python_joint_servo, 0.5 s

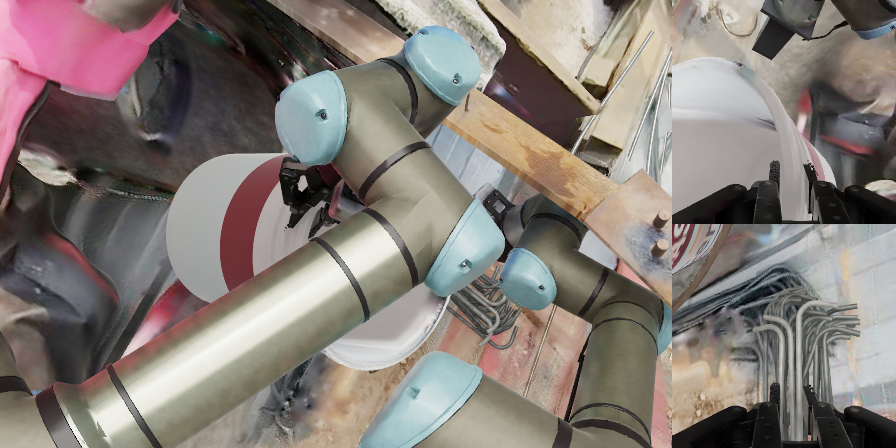R joints 89 -44 85 -121 -69 100, 654 13 42, -16 37 -92, 96 -15 -23, 21. L joints 67 -80 83 -67 -83 -45, 466 193 380, -37 30 -88, -26 87 41, 21. Camera 189 -23 1242, 32 19 -93, 52 -85 0
right.servo_j([1.561, -0.768, 1.483, -2.107, -1.205, 1.738])
right.gripper.move(0.021)
left.servo_j([1.164, -1.390, 1.451, -1.166, -1.441, -0.782])
left.gripper.move(0.021)

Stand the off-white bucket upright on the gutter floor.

right.servo_j([1.555, -0.779, 1.486, -2.100, -1.207, 1.730])
right.gripper.move(0.020)
left.gripper.move(0.000)
